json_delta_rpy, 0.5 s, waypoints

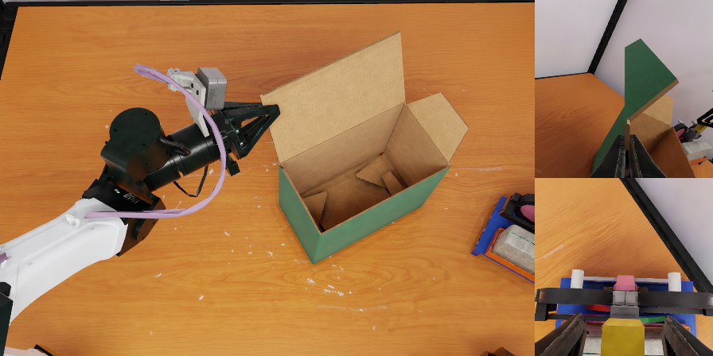R 214 -445 165, 51 -32 -80, -54 -84 -1, 51. L 349 2 248, 47 -88 0, -78 -42 46, 2. Camera -7 -6 850, 40 2 -92, 0 -100 -2

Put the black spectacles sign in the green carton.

{"right": {"position": {"x": -3.3, "y": 2.2, "z": -11.8}, "rotation": {"roll": 0.7, "pitch": 1.6, "yaw": 0.2}, "grip": 0.56}, "left": {"position": {"x": -1.2, "y": -1.5, "z": 0.4}, "rotation": {"roll": 0.0, "pitch": -0.2, "yaw": -0.3}, "grip": 0.00}}
